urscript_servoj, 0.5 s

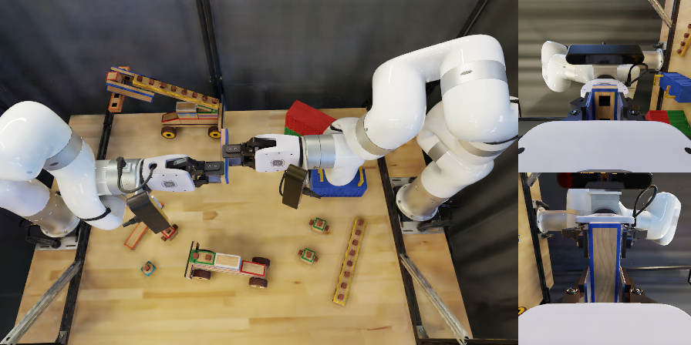R joints 207 -18 -214 28 -6 -79 -81, 21 4 324, 0 100 1, -1 -1 100, 31. L joints 21 11 -28 21 -6 -81 95, -20 24 324, 0 -100 0, 0 0 -100, 31. Camera -350 -63 988, 44 0 -90, -4 -100 -2
servoj([3.6178, -0.3108, -3.7421, 0.4877, -0.1057, -1.3795, -1.4064]) # right
rq_move(166) # right
servoj([0.3680, 0.2003, -0.4918, 0.3718, -0.1012, -1.4104, 1.6577]) # left
rq_move(166) # left

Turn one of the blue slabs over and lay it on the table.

servoj([3.6181, -0.3107, -3.7422, 0.4877, -0.1057, -1.3781, -1.4079]) # right
rq_move(200) # right
rq_move(121) # left
